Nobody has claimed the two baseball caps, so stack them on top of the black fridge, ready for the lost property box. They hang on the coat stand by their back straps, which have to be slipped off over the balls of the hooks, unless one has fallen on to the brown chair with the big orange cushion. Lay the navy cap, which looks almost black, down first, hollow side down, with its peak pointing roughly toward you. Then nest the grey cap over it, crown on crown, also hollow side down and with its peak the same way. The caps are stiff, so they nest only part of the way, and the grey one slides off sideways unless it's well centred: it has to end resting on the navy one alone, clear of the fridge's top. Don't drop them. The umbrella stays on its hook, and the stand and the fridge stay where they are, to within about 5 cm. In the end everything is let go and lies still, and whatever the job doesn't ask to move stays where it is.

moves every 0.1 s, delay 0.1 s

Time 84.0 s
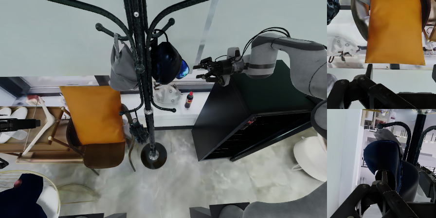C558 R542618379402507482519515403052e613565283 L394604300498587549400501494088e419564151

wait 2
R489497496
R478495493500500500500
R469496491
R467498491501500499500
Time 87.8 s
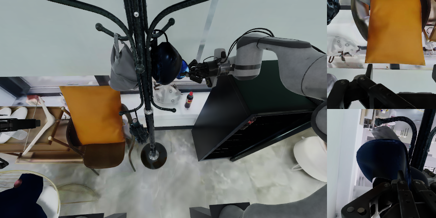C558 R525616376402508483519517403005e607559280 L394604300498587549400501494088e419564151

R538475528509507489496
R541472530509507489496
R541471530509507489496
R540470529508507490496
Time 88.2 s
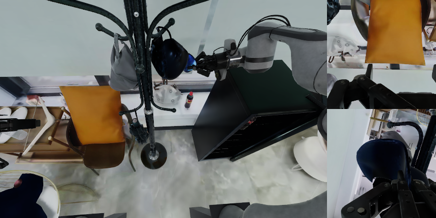C558 R536609383402520491514526405005e606556276 L394604300498587549400501494088e419564151

R538469528507507491496
R537468527507507492496
R537466526506507492496
R536465526505506493496
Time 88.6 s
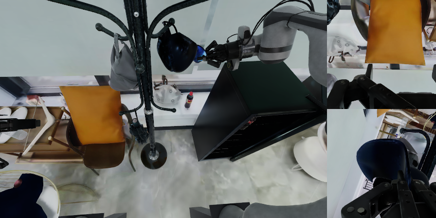C558 R546601389404529500510536407005e606553273 L394604300498587549400501494088e419564151

R537464526505506494496
R537469529502505496496
R536476530500504497496
R531483528498502498496
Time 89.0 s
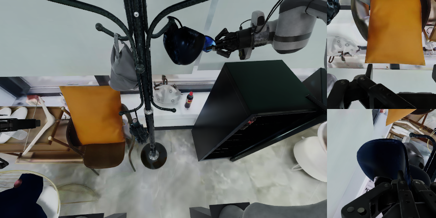C558 R555592395407535508509542410005e607552272 L394604300498587549400501494088e419564151

R520490523
R516494521496500502496
R514497519496499503496
R514497518496499503496
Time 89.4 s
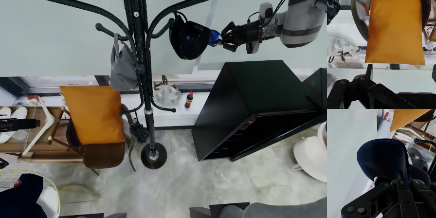C558 R559590400408537510508544410005e608555274 L394604300498587549400501494088e419564151

R513497517495499503496
R512496516495499503496
R511497515495499503496
R511497514495498502496
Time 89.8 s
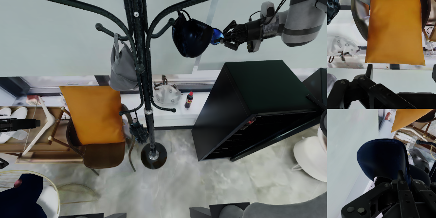C558 R562590403407536510508544410005e610558277 L394604300498587549400501494088e419564151

R512497514495499502496
R510497512495499502496
R509498510496499502496
R507499507496499502496
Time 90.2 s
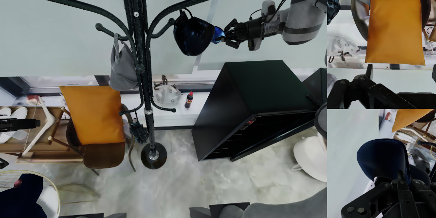C558 R563589405407537510508544410005e610560279 L394604300498587549400501494088e419564151

R506499506495499502496
R506499505495499502496
R506499505495499502496
R506498506497500502496
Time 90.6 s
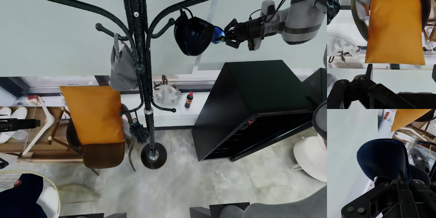C558 R563590404407537508509541409005e611561281 L394604300498587549400501494088e419564151

R506496507
R504493505
R502491503
R500492501
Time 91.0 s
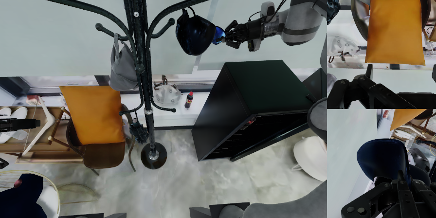C558 R565590406407535507508540409005e612564283 L394604300498587549400501494088e419564151

R500495499
hold
R501501498
R501502498
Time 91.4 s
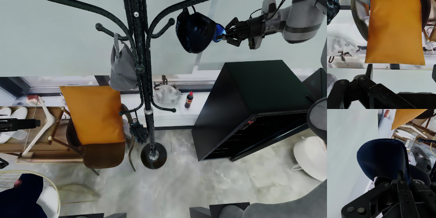C558 R565589407407535507508541409005e612564283 L394604300498587549400501494088e419564151

R501502498
R501502498
R500502498
R500502498
R499502498
R499501498
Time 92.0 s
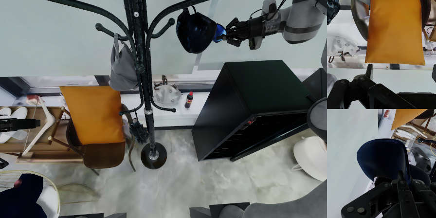C558 R565589406407535507508540409005e612564283 L394604300498587549400501494088e419564151

hold
hold
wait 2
R512499491495502502496
R524499482489503504496
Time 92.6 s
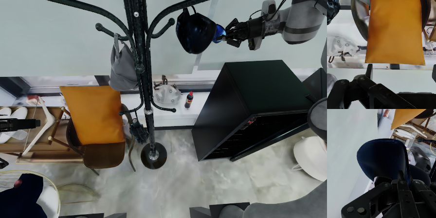C558 R565589406407535507508540409005e613564282 L394604300498587549400501494088e419564151

R532498476486504505496
R537496472483506507496
R537495470481507508496
R533495469481507507496
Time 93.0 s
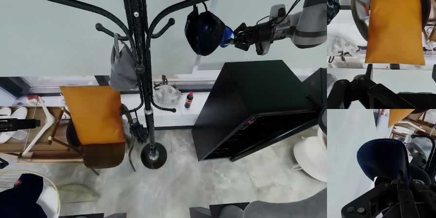C558 R576590399405532506503528404005e616561278 L394604300498587549400501494088e419564151

R532496468480506507496
R531496467480507507496
R530496467480507507496
R530496466480507506496
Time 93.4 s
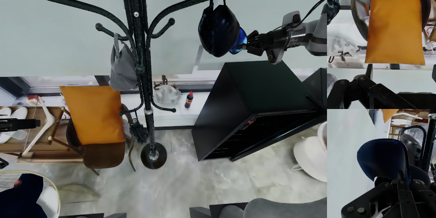C558 R587590390404527506496510401005e619557272 L394604300498587549400501494088e419564151

R530495465480507506496
R529494466481507506496
R529494465481508506496
R528495464481508506496
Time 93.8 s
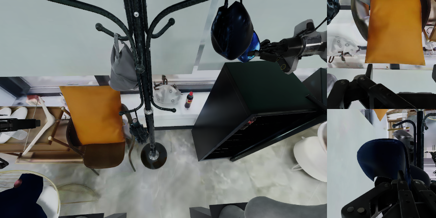C558 R597591379403524507491492401005e621553266 L394604300498587549400501494088e419564151

R527495464481508506496
R526494463481508507496
R525494463481508507496
R524494465481508507496
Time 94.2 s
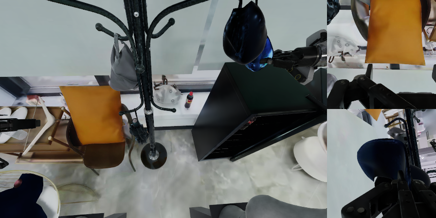C558 R607592368403521509485473405005e621550260 L394604300498587549400501494088e419564151

R523494464481508507496
R523493464481508508496
R521493466482507508496
R521493466481507508496
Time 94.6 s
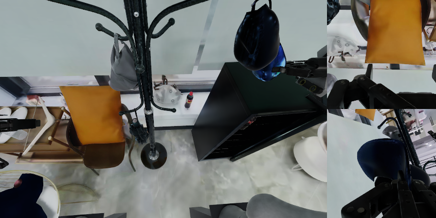C558 R615593356402518512481456412005e620547254 L394604300498587549400501494088e419564151

R521494465480508509496
R518494470483507508496
R518495468482507510496
R519496467480508511496
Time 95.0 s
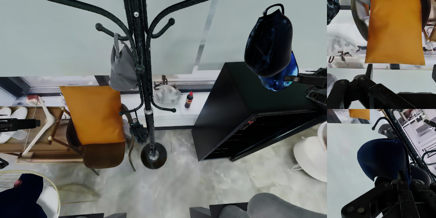C558 R622593346402513516479440423005e620545250 L394604300498587549400501494088e419564151

R514495475484506510496
R514498476483506512496
R513500476482506514496
R512505477480507518496
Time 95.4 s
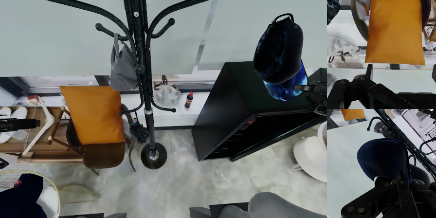C558 R626595336402507520482426435005e620544246 L394604300498587549400501494088e419564151

R512508479480507520496
R511509482480507522496
R510510485480506523496
R511510489480506524496
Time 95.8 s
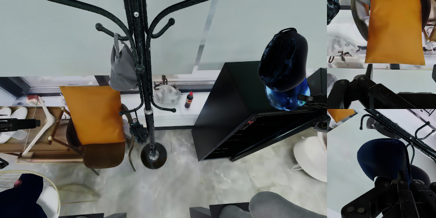C558 R629600328404493527493412452005e622544244 L394604300498587549400501494088e419564151

R512510491481506524496
R515510493481505524496
R518510494481505524496
R524510498481504524496
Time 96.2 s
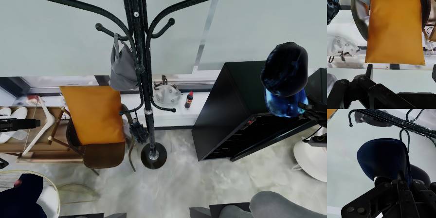C558 R631605324409479535510405469005e625546244 L394604300498587549400501494088e419564151

R530511502481503525496
R537512507481502525496
R543514511482501526496
R548515515483500525496
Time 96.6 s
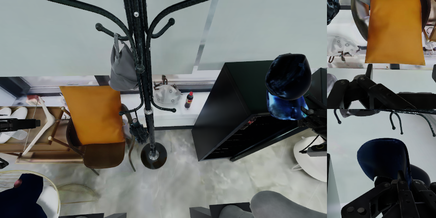C558 R638609324417467545530406486005e631549245 L394604300498587549400501494088e419564151

R551514518485498523496
R548512519488497519496
R544509519490496516496
R538507517492495513496
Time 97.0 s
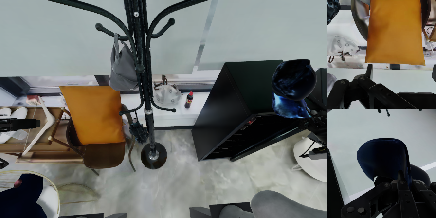C558 R649614327425458552548412498005e639555247 L394604300498587549400501494088e419564151

R534506515494495511496
R529504513495495509496
R526504512496495508496
R523503511497496507496
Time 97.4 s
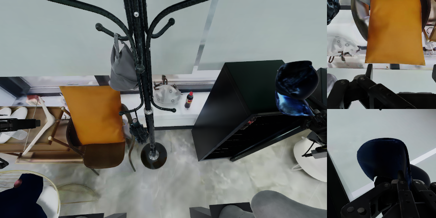C558 R655615330428455553555416503005e643560248 L394604300498587549400501494088e419564151

R521503510497496506496
R520503509498496506496
R520502509498496506496
R519502509498496506496
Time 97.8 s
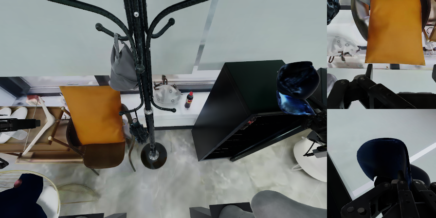C558 R658616331429454554557418505005e645562249 L394604300498587549400501494088e419564151

R516501508498497505496
R513501507499497504496
R511500506499497503496
R510499505499497503496
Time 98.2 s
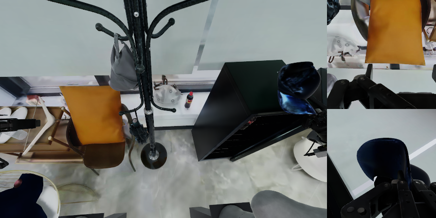C558 R660617332430453554559419506005e646563249 L394604300498587549400501494088e419564151

R510499505500497503496
R510499505500497503496
R508500505500497502496
R505501504
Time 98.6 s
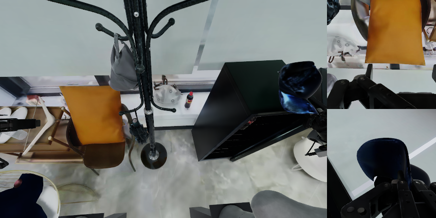C558 R662616332430452553561421507005e647564250 L394604300498587549400501494088e419564151

R502501504
R500501503
R498500502
R498499501
